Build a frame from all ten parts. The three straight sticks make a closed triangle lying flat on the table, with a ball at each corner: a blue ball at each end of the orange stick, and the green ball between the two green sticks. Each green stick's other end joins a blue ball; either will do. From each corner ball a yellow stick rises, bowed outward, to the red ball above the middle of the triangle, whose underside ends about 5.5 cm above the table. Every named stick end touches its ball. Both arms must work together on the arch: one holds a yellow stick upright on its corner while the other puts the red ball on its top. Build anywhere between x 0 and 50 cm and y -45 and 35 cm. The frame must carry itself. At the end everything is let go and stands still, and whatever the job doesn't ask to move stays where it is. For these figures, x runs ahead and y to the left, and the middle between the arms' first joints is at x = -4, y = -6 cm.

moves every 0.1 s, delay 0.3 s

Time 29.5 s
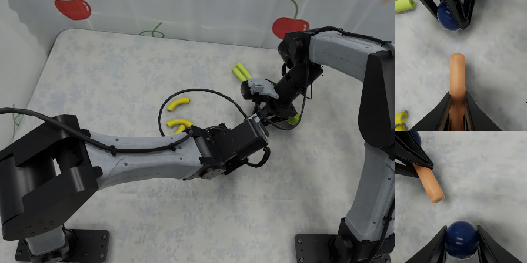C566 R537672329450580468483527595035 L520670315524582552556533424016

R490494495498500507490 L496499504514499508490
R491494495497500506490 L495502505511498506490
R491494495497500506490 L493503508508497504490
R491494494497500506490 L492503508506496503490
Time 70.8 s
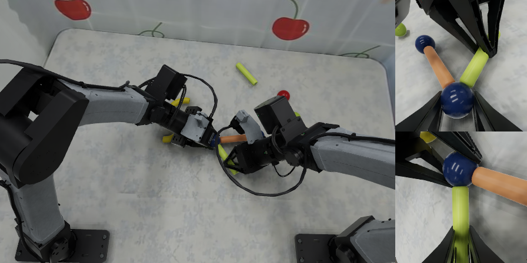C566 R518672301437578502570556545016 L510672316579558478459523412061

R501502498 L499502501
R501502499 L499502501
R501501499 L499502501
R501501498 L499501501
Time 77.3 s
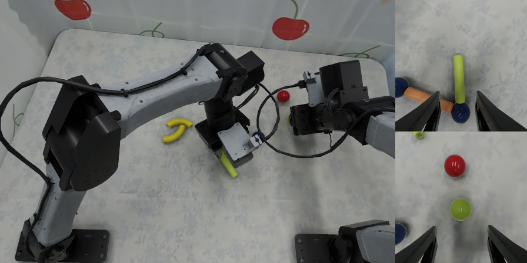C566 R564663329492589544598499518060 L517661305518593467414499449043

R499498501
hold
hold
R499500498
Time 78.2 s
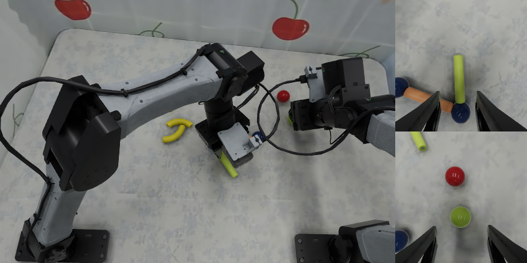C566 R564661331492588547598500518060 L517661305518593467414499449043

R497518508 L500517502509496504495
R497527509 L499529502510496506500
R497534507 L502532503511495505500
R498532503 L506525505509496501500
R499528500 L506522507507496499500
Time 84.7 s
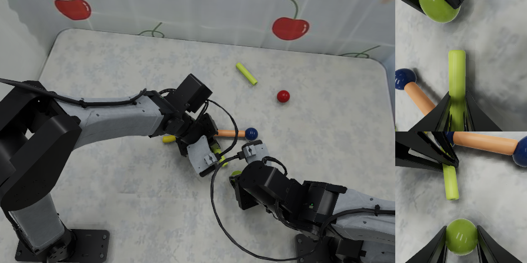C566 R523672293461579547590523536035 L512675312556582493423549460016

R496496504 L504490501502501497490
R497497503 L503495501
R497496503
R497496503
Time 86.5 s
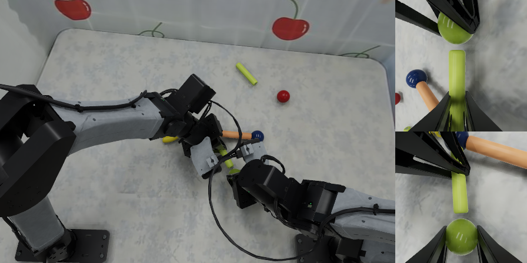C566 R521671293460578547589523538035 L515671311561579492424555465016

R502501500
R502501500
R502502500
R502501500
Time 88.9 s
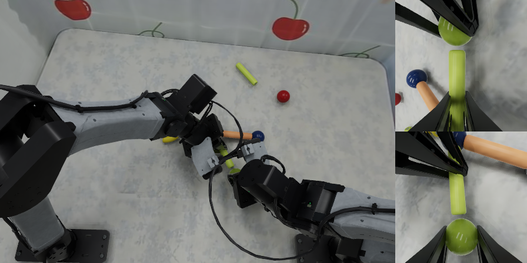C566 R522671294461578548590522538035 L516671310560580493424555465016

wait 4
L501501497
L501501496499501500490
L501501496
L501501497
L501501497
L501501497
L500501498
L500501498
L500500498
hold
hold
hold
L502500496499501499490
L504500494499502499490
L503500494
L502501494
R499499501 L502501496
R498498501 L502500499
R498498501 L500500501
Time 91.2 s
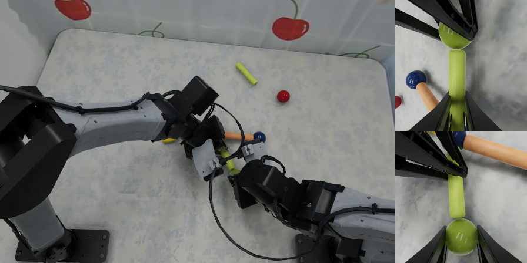C566 R523672293461579547590521538035 L516671309560580491423554466016

R498498501 L499500504500499499490
R498498502 L499500504
R498498502 L499500504
R498498501 L499500504
R498498501 L499500504
R498499501 L499500503
R498499501 L499500503
L500500502
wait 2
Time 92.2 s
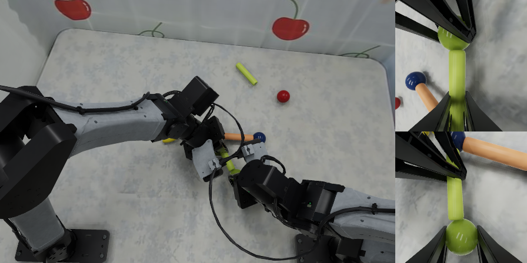C566 R522671294461579548590522538035 L516671309560579491423554466016

L500501502
L500501502
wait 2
R499500499 L500501502
R498500497499498500490 L499501503
R499500498 L499501502
R499501498 L499501501
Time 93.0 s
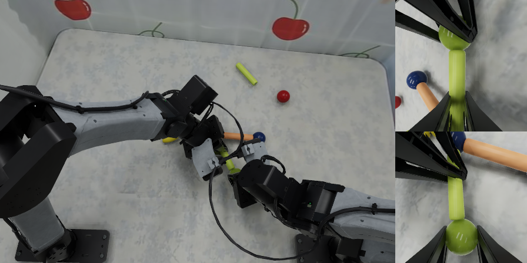C566 R522671294461578548590522538035 L516671309561579491424555466016

R499501498
R498501497
R499501497
R499501497
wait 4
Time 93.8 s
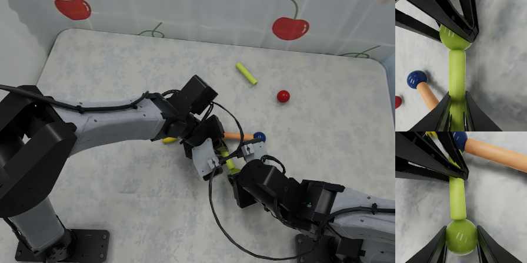C566 R522671294460578548590522538035 L516671309561579491424555466016

hold
hold
R502501500
R502501500
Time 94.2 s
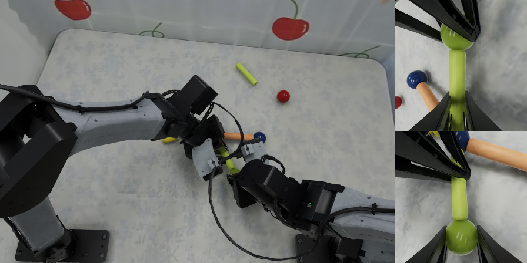C566 R522671294460578548589523539035 L516671309561579491424555466016

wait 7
R501501499500500499529
R501501499500500499529
R501501499500501499526
hold
hold
R502501501
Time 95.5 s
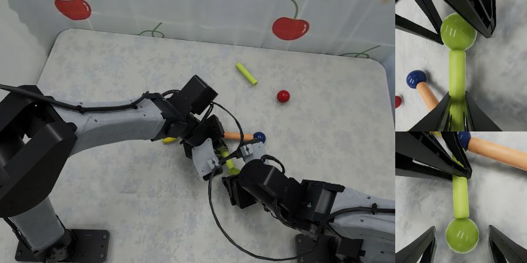C566 R521671293459578547589523539062 L516671310560579492424555466016

R502500501
R502500501
R501500502
R502496500
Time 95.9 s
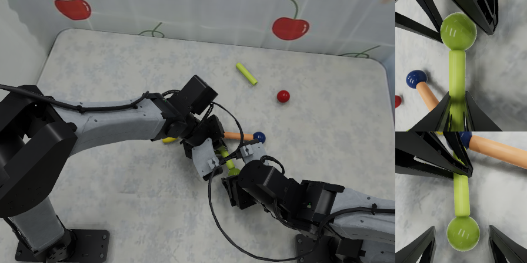C566 R521671293459579547589523539062 L516671310560579492424555466016

R503492498
R503484496501500502500
R502478496501500503500
R503471495 L499499499
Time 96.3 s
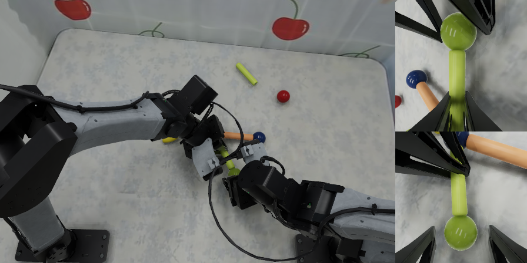C566 R522671293461579547590522538062 L516671310560579492424555466016

R504467493500500501500 L498498499499500501490
R511468502499499495500 L496498499498500503490
R517473512498499488500 L495498500498500504490
R522477532496496482500 L494497502497500506490
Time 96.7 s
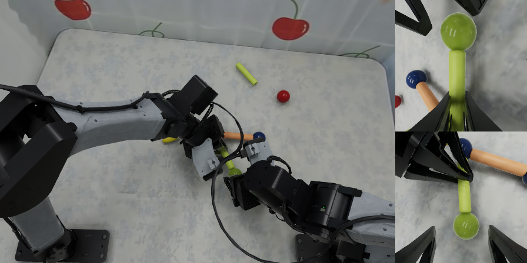C566 R522661292457576549588525539062 L516671309560579491423554466016

R523480545495493479500 L493496504497500507490
R524482555494488480500 L490498504496500509490
R522484556493484482500 L486500503496499510490
R519490558492482485500 L483502502495499512490
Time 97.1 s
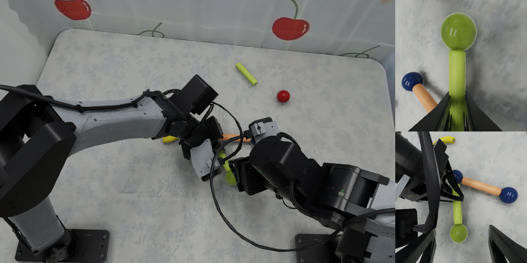C566 R526649303467580551592517535062 L515671308556582488421549464016

R514495559492481488500 L481502502495499513490
R509508560492481490500 L481501502494500514490
R505516561492481492500 L479501502494500514490
R501528560492482494500 L479502500494500514490
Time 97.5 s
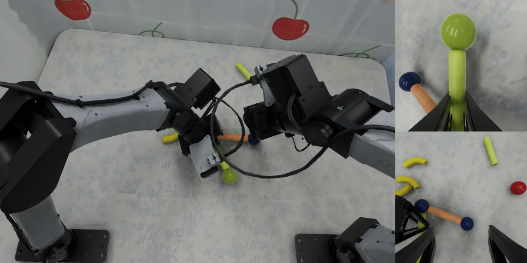C566 R534643327478587545592503539062 L512670309549586484417541462016

R499534560493484496500 L479504499494500513490
R501539553494486498500 L483507499495500510490
R502540547494487499500 L487510500497500507490
R503532534496489500500 L491508500498500505490
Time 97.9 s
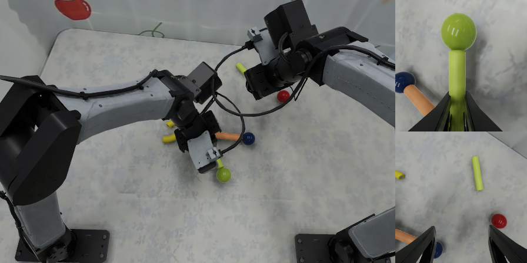C566 R536649347482591537588498548062 L509670309541589480413531460016

R501525525497491501500 L493504501500500503490
R499514511498492502500 L494502501
R497506505498494503500 L495501502
R497504500498495503500 L495501501
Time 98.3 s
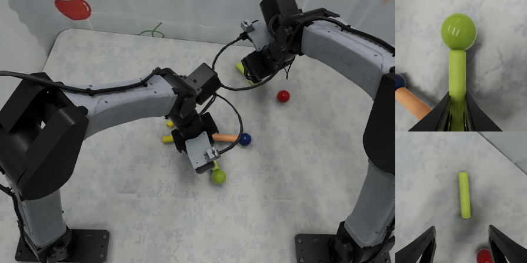C566 R538662363483594530584498555062 L506673309536590477412524460016

R498504499498496503500 L495501501
R499506498497497503500 L495501501
R499506498497497503500 L496501501
R499506498498498502500 L497500501
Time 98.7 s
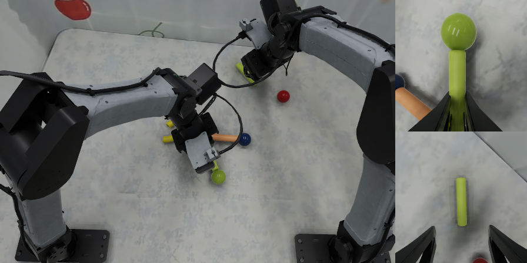C566 R538662365482593531582497557062 L506673309535591477412524460016

R498504498
R498502498
R499501498
hold
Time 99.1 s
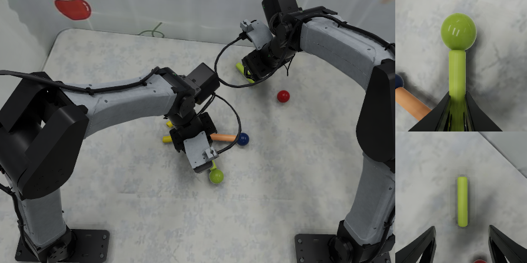C566 R538663365479594529581500559062 L505673309534591477411523460016

hold
hold
hold
hold
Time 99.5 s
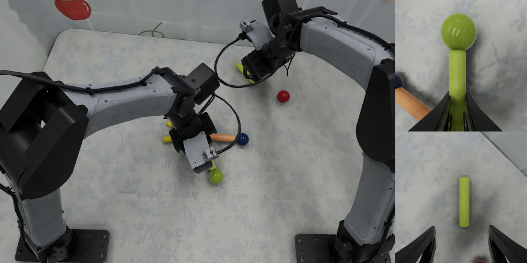C566 R537663365479594528581500559062 L505673309534591477411523460016

hold
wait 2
R500498502
R500498502
R500498502
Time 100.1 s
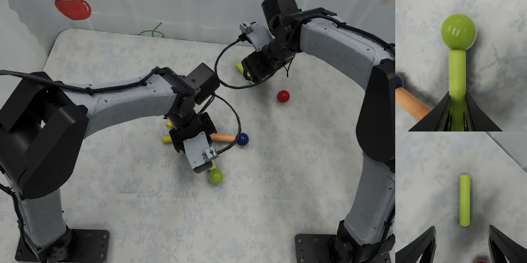C566 R537664364479594528581501559062 L505673309534591477411523460016

R500498502
R500498502
R500499501
hold
R500499501500500500478 L501500500500500500537
R501499501500500500478 L501500500500500500537
R501499501500500500488 L501500500500500500529
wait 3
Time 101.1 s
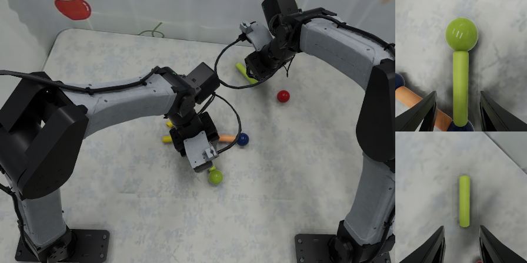C566 R537664364479594528581501559041 L505673309534591477411523460052

hold
hold
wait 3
L498494501
L497487503500500499500
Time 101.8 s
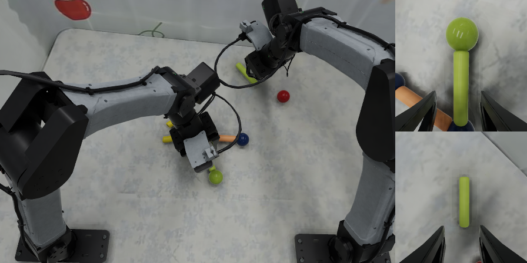C566 R537663365479593528581500559041 L505673309534591477411523460052

L497475506502500498500
L497465509503500497500
L495453506503496500500
L493445503502492503500
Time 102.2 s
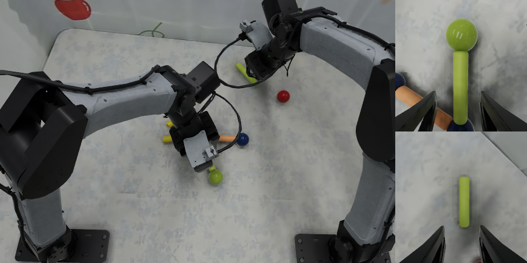C566 R537663365479594528581500559041 L504672310533591477411522459052

L492457496501480512500
L491473490499469520500
L490488485499461525500
L491492486502456526500
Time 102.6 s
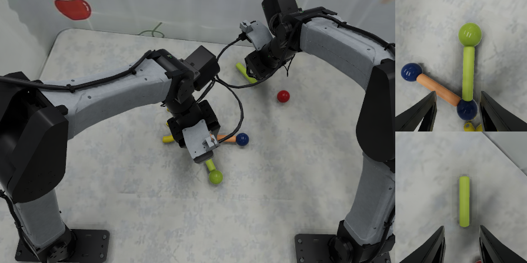C566 R537663365479594528581501559041 L504659313534592481414522455052

L491491492507451524500
L491489497511449522500
L490490498515447518500
L490492499518447516500
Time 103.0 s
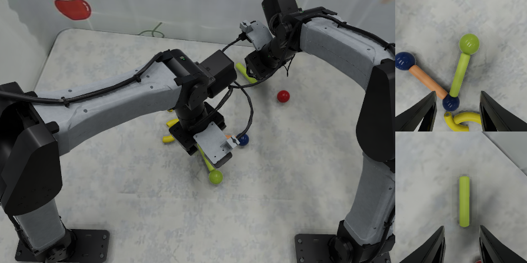C566 R537663365479594528581501559041 L504657306515598488431502428052

L491493500522447512500
L493493502525447509500
L496494504528448503500
L497495506530449499500
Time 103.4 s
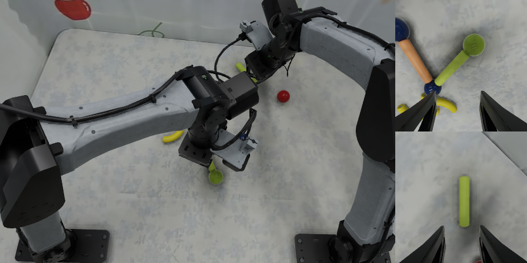C566 R537663365479594528581501559041 L503657303498600505469504405052

L499499507532450495500
L500502506534452491500
L503505506535454486500
L505508506536455483500
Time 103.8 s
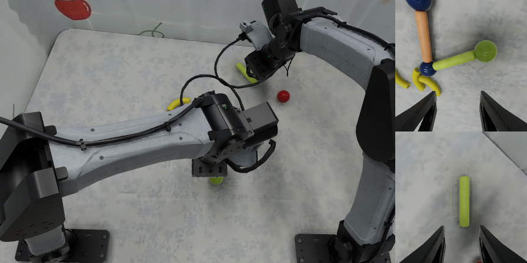C566 R537663365479594528581501559041 L503656300488596525512526404052

L507509506537457478500
L508509506538460474500
L507507504538463470500
L509503503538465466500
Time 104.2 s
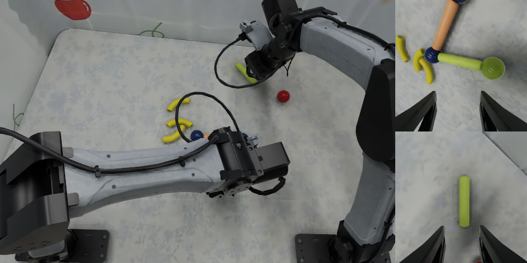C566 R537663365479594528581501559041 L505659298483587546550548428052

L509500503536469463500
L508498502534472462500
L506495504528479467500
L505493505524483473500
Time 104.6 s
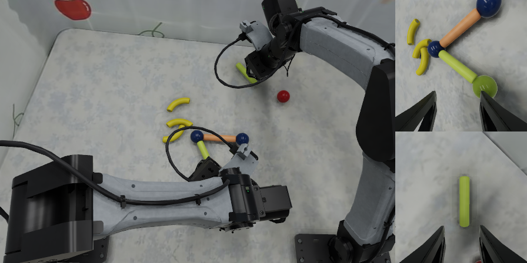C566 R537663365479594528581501559041 L507663294486574566579548463052

L503492507517489481500
L501493508513493488500
L499494508510496493500
L498494507509498496500
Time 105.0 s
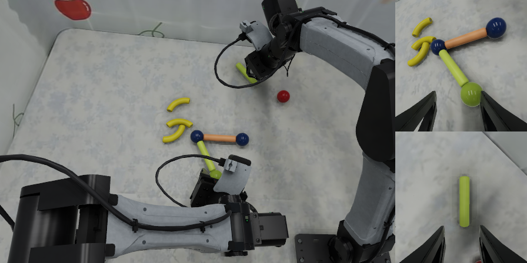C566 R537663365479594528581501559041 L508664293491564577594530486052

L497494506508499498500
L497495505507499499500
L498495504506499499500
L500495503505500499500
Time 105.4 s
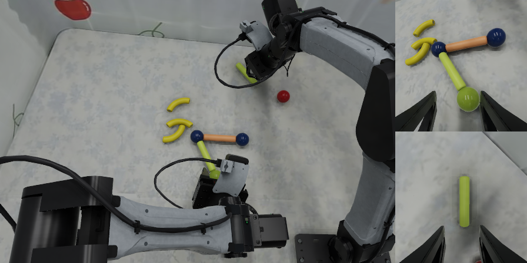C566 R537663365479594528581501559041 L509664294492561579596526489052

L500497502
hold
hold
hold
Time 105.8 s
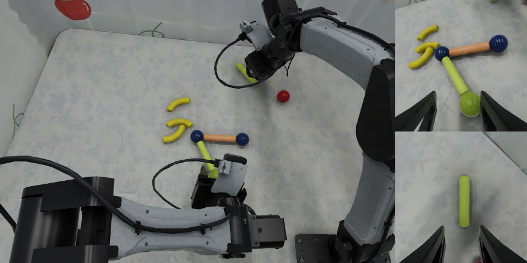C566 R537663365479594528581501559041 L508663295492557582596526491052

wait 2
R497509506500501500500 L503508495499503501500
R495518513 L506515490499506501500
R494527516 L506523491499507501500
R493530516501502500500 L506527495499506501500
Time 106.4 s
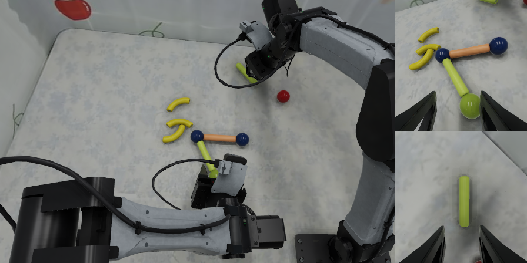C566 R537664365479594528581501559041 L508662295493556582596525491052

R495525511 L505526501499504501500
R496519509503502501500 L506523504
R497513507504502501500 L505518505
R498514503502502500500 L503515506
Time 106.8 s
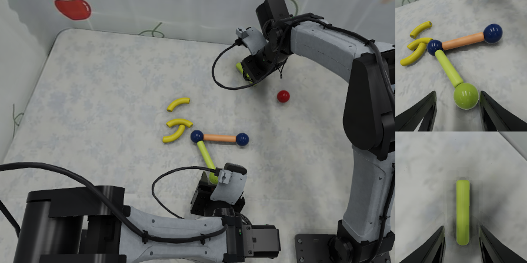C566 R536674368480595525581502559041 L509669292497556582595526485052

R499513499 L502510506
R499511498 L501507505
R499507497 L501505503
R500506497 L499504503
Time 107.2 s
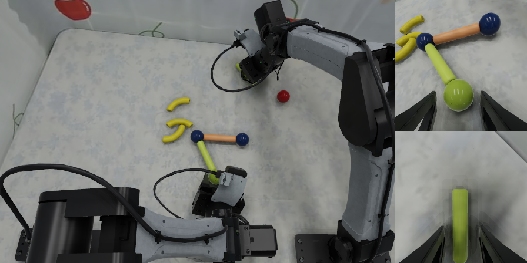C566 R536676370479594528581500559041 L510673293499556583595526484052

R500506497 L499504503
R500506497 L498504503
R501505497 L498504502
R501504498 L499503501
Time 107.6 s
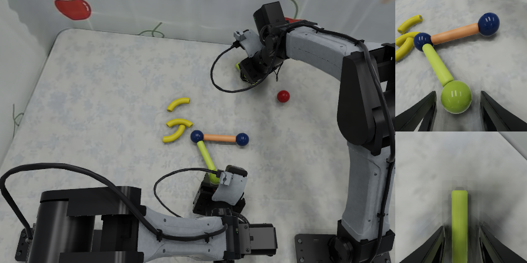C566 R536677370479593528581501559041 L511674293499556583595525484052

R500502499 L500502500
R500502499
R500502498
R500502498
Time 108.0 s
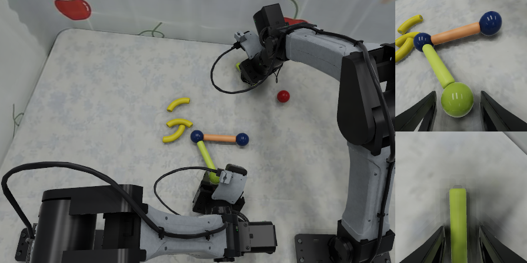C566 R536678370479594529582500558041 L510674294498556583595526484052

R500501498
R500501498
R500501498
R500501498
R500501498
R500501498
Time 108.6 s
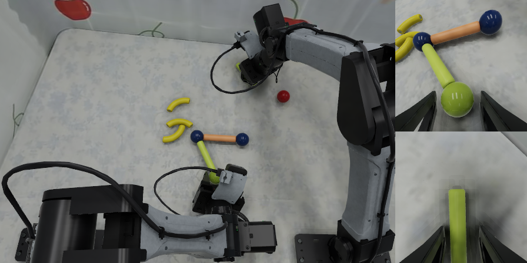C566 R536678370480593529582500557041 L510674294498557582595527484052

R500501498
R500501498
R500501498500500500460 L500500500500500499460
R500501498500500500460 L500500500500500499460
R500502498499500500482 L500500500500500499466
R501502498499500500485 L500500500500500500467
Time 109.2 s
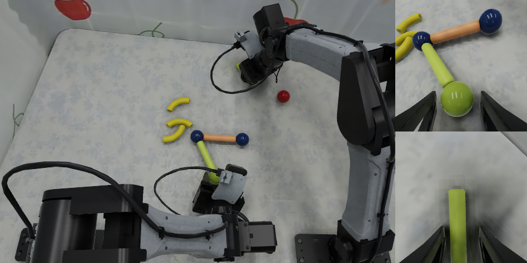C566 R536678370480593529582500557019 L510675294498557582595526484035

R501501499499500500485 L499500500500500500467
R502501499499500500485
R502501499
R502501499
